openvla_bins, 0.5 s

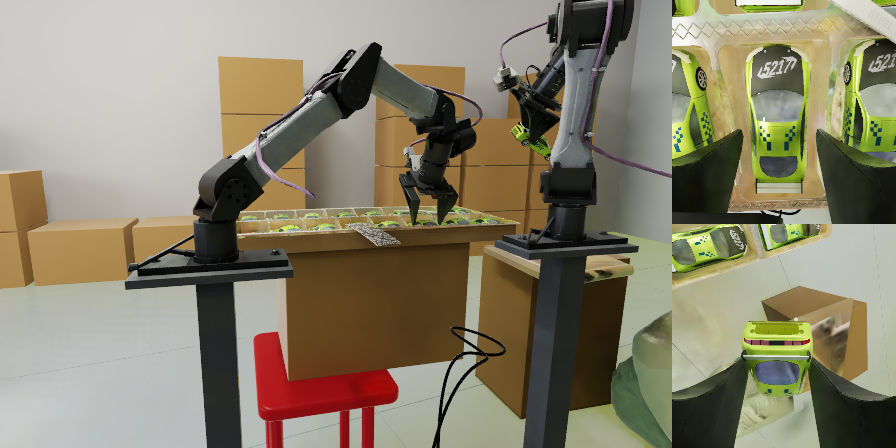R 464 -220 980, -40 72 57, 5 -60 80, 50. L 213 -12 966, -8 77 63, 98 -4 18, 62. Camera 181, 0 -98 -18

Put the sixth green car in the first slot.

128 128 128 128 128 128 100 128 128 128 128 127 127 76
